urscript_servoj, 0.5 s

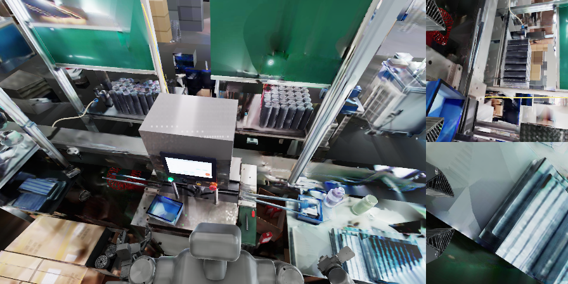R joints 69 -39 -44 -119 -107 21 -53, 124 -607 151, 15 -42 -90, -88 -47 7, 42. L joints 81 20 26 -141 36 -16 12, 240 418 326, 94 21 -26, 22 -98 1, 105. Camera -106 -2 1402, 66 3 -75, 3 -100 -1
servoj([1.2086, -0.6850, -0.7706, -2.0810, -1.8733, 0.3645, -0.9274]) # right
rq_move(154) # right
servoj([1.4205, 0.3521, 0.4562, -2.4614, 0.6309, -0.2831, 0.2071]) # left
rq_move(0) # left

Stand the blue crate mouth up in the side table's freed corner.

servoj([1.2131, -0.6560, -0.8274, -2.2442, -2.0259, 0.3610, -1.0946]) # right
rq_move(139) # right
servoj([1.4332, 0.3758, 0.4900, -2.4422, 0.6770, -0.3017, 0.2414]) # left
